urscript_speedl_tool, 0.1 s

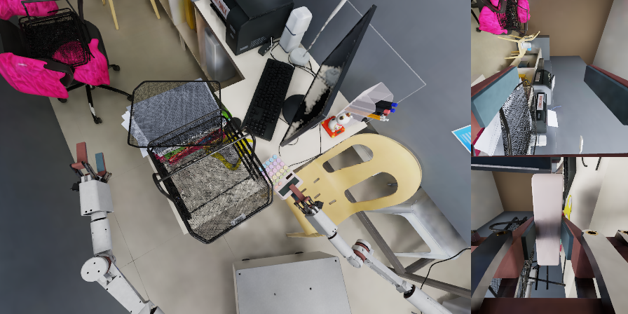R 274 717 107, -64 0 77, 0 100 0, 27. L -368 576 195, -30 0 95, 0 -100 0, 78. Base. Head 20 38. Camera 796, 9 95 30, 100 -9 0

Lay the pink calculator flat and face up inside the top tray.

speedl(in_tool([-0.002, -0.045, -0.162, 0.00, -0.19, 0.06]), a=5) # right
rq_move(255) # right
speedl(in_tool([0.000, 0.000, 0.000, 0.00, 0.00, 0.00]), a=5) # left
rq_move(2) # left
set_base([0.000, 0.000, 0.00])
set_head([0.00, 0.00])
